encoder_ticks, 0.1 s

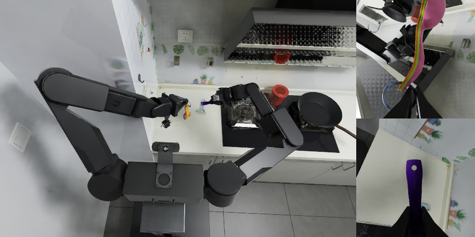R joints -76 53 63 -86 -42 72 22, 463 -205 362, 19 64 -74, 87 24 43, 15. L joints -33 -162 53 129 -14 -10 -20, 337 -60 531, 51 -77 -39, 70 63 -34, 6. Camera -185 -45 1271, 51 1 -86, 5 -100 1
1184,2656,2768,1064,1574,2871,2294,15,1667,205,2653,3514,1891,1932,1820,6

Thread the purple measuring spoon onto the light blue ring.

1090,2694,2828,1020,1401,2844,2416,9,1667,205,2653,3514,1891,1932,1820,0
